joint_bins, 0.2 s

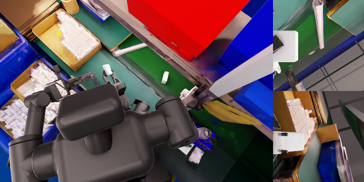R joints 10 -21 48 -97 -20 -24 -32, 403 -25 114, 97 23 -9, 20 -95 -26, 26. L joints -4 33 -13 -102 66 53 -32, 396 47 139, 28 -93 -22, -46 -33 82, 88. Camera 2 -98 1056, 24 -7 -97, -26 -97 0

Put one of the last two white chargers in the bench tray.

128 128 128 128 128 128 128 34 126 123 125 129 126 128 132 209
